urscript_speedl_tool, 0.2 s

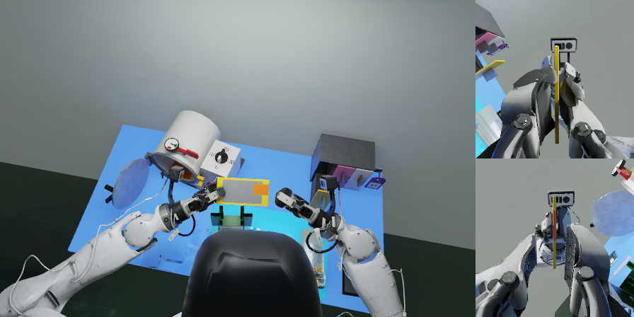R 126 845 351, -85 -25 47, 3 86 51, 24. L -39 842 362, 89 -24 38, -1 -86 -52, 3. Camera 1167, 1 87 48, 100 -1 0

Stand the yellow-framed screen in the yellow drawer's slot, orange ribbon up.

speedl(in_tool([0.004, 0.007, -0.004, -0.03, 0.03, 0.00]), a=5) # right
rq_move(205) # right
speedl(in_tool([-0.001, -0.002, 0.001, -0.02, 0.00, -0.02]), a=5) # left
rq_move(255) # left
